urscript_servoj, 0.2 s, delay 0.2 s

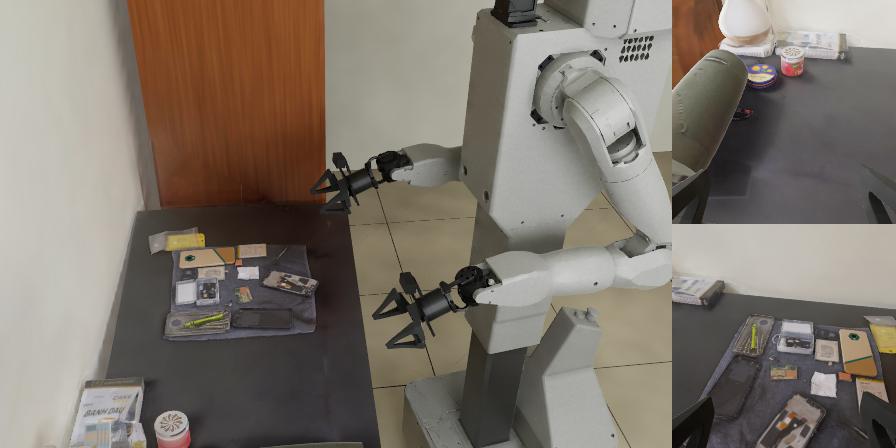R joints 30 -4 -3 127 -4 -26 1, 455 -243 274, 95 2 -33, 2 -100 1, 89. L joints -32 4 3 -126 4 26 1, 439 246 245, 92 -1 -38, -2 -100 -1, 89. Torso joints -167. Base. Camera 850 1328 1306, -22 -79 -56, -96 27 0
servoj([0.5202, -0.0771, -0.0441, 2.2092, -0.0714, -0.4504, 0.0159]) # right
rq_move(3) # right
servoj([-0.5571, 0.0696, 0.0482, -2.1923, 0.0618, 0.4557, 0.0189]) # left
rq_move(3) # left
set_torso([-0.167])
set_base([0.000, 0.000, 0.0000])

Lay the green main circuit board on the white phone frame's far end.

set_base([0.019, 0.007, 0.0150])
